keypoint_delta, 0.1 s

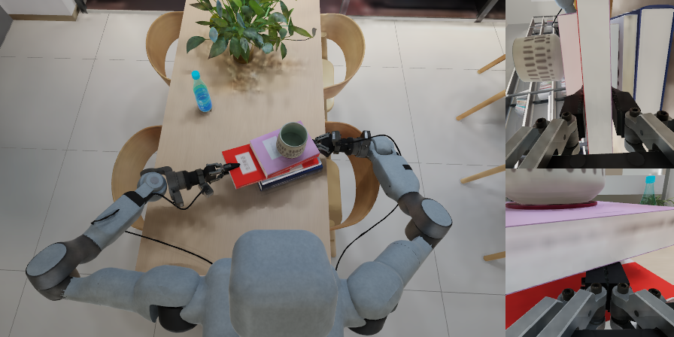R 162 1034 538, -100 -1 9, 9 0 100, 0. L -72 1014 433, 92 17 34, -16 99 -6, 20. Camera 1141, -1 92 39, 100 1 0

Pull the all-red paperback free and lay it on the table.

R500500500 L477489492500491502496531500
